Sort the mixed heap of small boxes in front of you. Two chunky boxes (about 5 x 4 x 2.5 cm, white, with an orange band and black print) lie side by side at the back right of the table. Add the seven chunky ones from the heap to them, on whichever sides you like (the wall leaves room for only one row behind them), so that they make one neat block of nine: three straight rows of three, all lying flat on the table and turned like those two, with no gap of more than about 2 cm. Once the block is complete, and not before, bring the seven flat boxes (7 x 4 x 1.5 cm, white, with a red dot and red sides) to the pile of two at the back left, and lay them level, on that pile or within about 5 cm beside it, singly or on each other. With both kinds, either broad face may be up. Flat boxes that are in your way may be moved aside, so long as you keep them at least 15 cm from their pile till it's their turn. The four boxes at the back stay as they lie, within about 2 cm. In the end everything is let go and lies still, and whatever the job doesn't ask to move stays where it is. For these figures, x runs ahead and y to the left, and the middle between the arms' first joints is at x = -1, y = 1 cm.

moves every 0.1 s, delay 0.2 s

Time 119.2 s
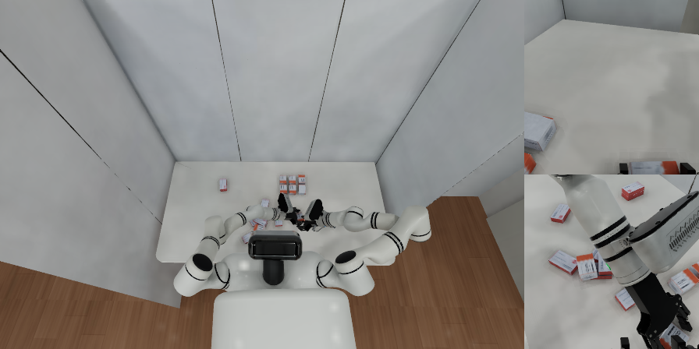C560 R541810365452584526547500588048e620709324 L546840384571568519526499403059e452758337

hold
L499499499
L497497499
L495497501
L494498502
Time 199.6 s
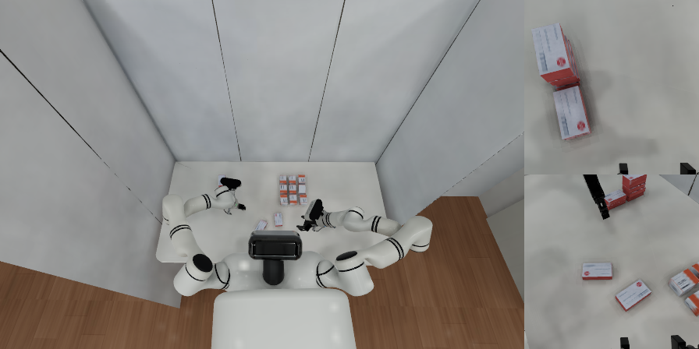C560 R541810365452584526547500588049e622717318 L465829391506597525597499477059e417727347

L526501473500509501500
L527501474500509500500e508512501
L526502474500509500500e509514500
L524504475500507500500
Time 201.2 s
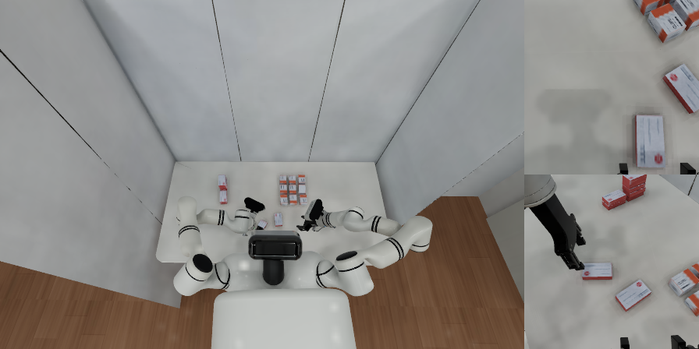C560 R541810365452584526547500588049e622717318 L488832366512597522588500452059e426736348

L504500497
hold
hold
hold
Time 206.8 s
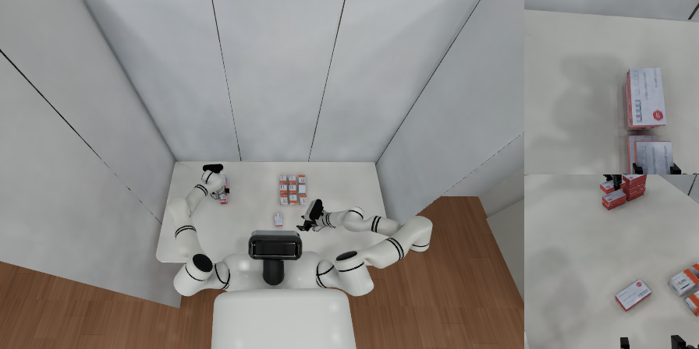C560 R541810365452584526547500588049e622717318 L441831416498597525600500508031e423734348

L504511500
L501510500
L499508500
L500507500
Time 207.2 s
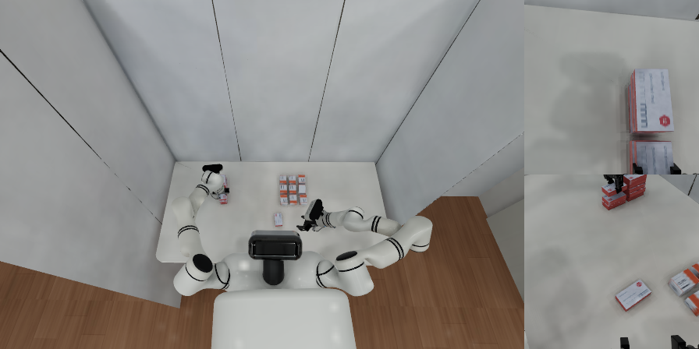C560 R541810365452584526547500588049e622717318 L441835416498597525600500508031e426736348

L500505500
L501505500
L501505500
L501506500
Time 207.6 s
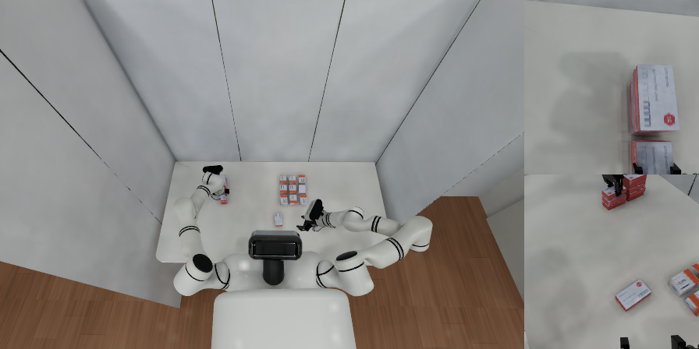C560 R541810365452584526547500588049e622717318 L441837416498597525600500508031e427737348

L500504501
L500501501
hold
hold
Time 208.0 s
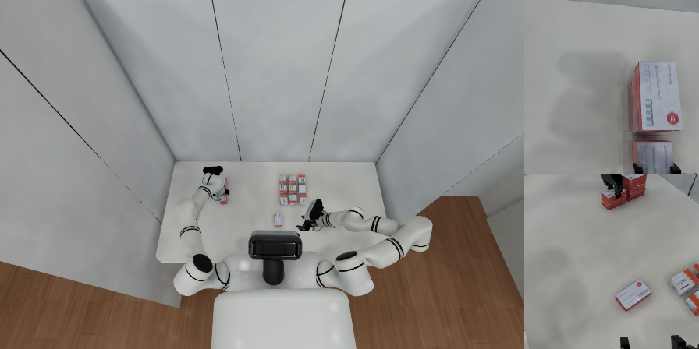C560 R541810365452584526547500588049e622717318 L441838416498597525600500508031e428738348

hold
L501500500501500500521
L501500500501500500521
L499500500500500500516
L498500500
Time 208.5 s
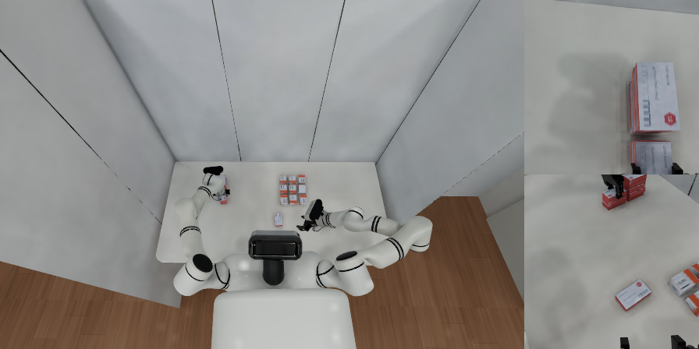C560 R541810365452584526547500588049e622717318 L442838416499597526600499508047e427738348

hold
L502500500
hold
L500492500
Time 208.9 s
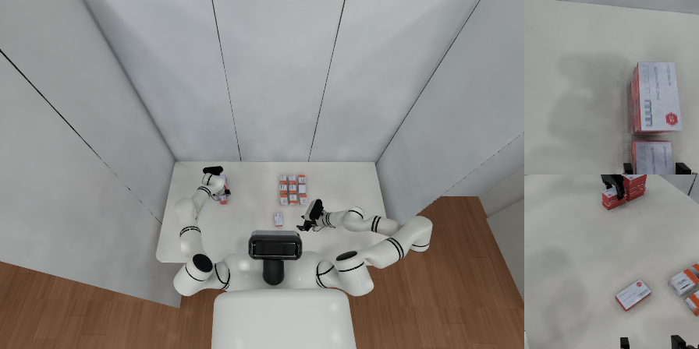C560 R541810365452584526547500588049e622717318 L441838417498597526600499509050e427737348

L500484500
L509481494500500501509
L520483488500500501509
L516490490500502501507
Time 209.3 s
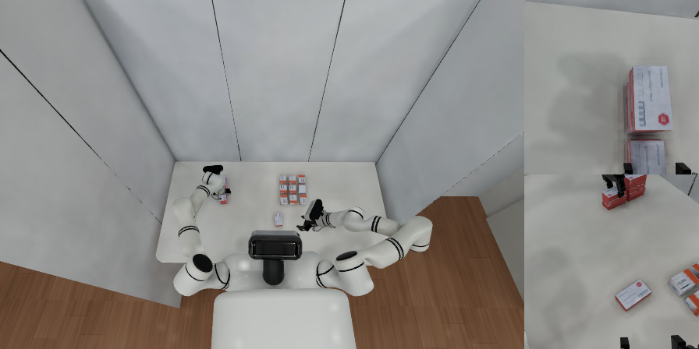C560 R541810365452584526547500588049e622717318 L443833416498597526600499510053e425735348

L514494491
L522495487
L527495486
L526497486
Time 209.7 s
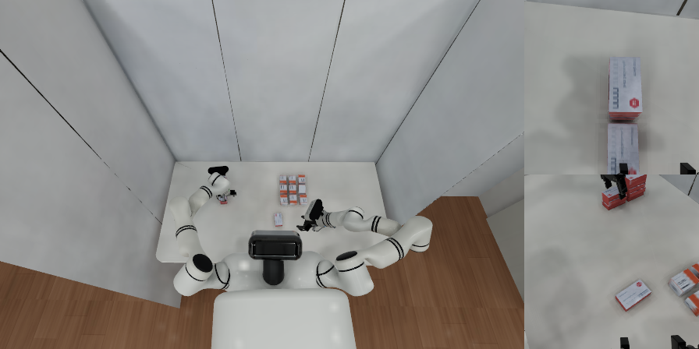C560 R541810365452584526547500588049e622717318 L452830410498597526600499509059e424733348

L528498485
L529499486
L528499486
L529500484
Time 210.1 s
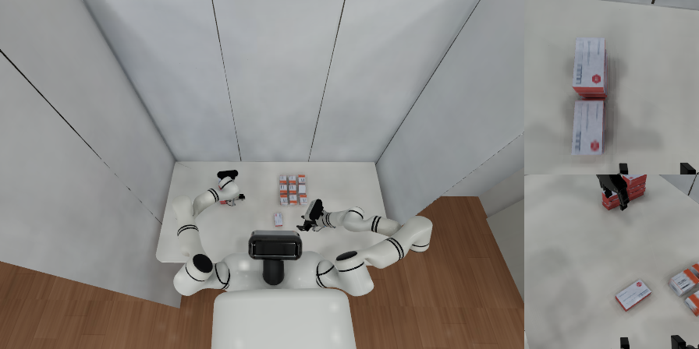C560 R541810365452584526547500588049e622717318 L464829404498597526600499509059e426734349

L529500485
L529500485
L530500484
L529500485
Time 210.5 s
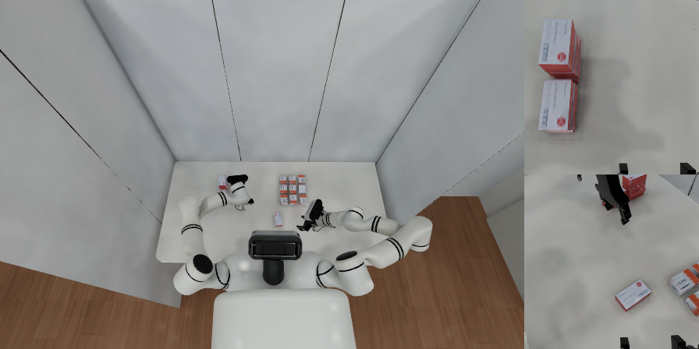C560 R541810365452584526547500588049e622717318 L475829397498597526600500509059e432735350

L529500486
L530500485
L530500485e520508499
L529500485e521508498
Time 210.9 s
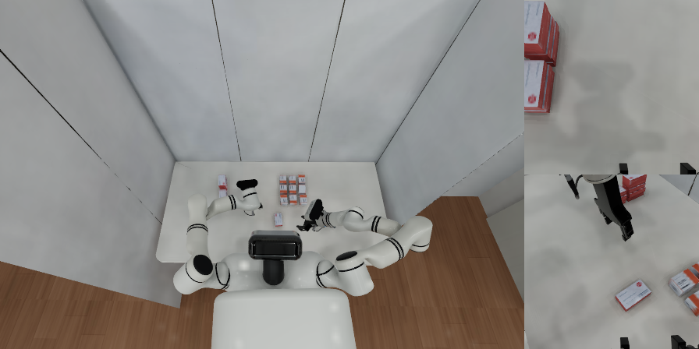C560 R541810365452584526547500588049e622717318 L487829390498597526600500509059e440737351

L531501484
L530500485
L529501485
L529502485500501500500
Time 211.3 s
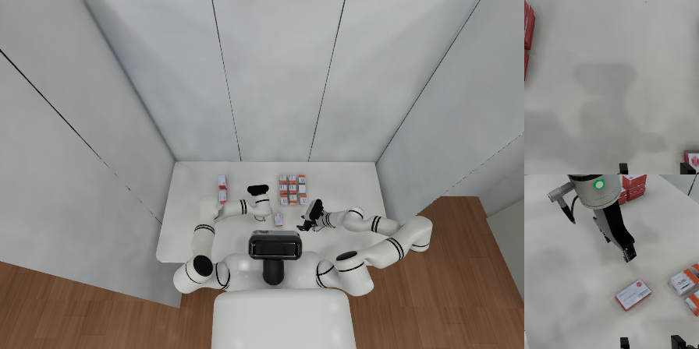C560 R541810365452584526547500588049e622717318 L498829384498597526600500508059e449739350

L528503486
L516501492
L512501494
L512502494
